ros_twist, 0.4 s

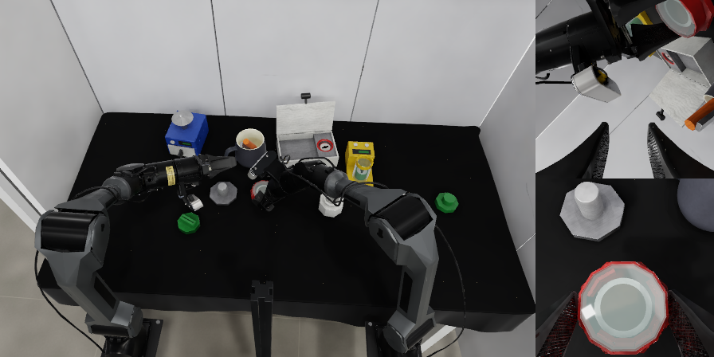R 353 4 64, 32 48 -82, 84 -55 0, 68. L 349 91 189, 38 -90 -19, 59 40 -71, 30. Camera -243 -19 961, 58 1 -81, 2 -100 0

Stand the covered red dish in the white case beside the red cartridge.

right_twist: {linear: {x: 0.102, y: -0.079, z: 0.039}, angular: {x: -0.01, y: 0.01, z: -0.71}}
right_gripper: {position: 0.058}
left_twist: {linear: {x: 0.000, y: 0.000, z: 0.000}, angular: {x: 0.00, y: 0.00, z: 0.00}}
left_gripper: {position: 0.030}
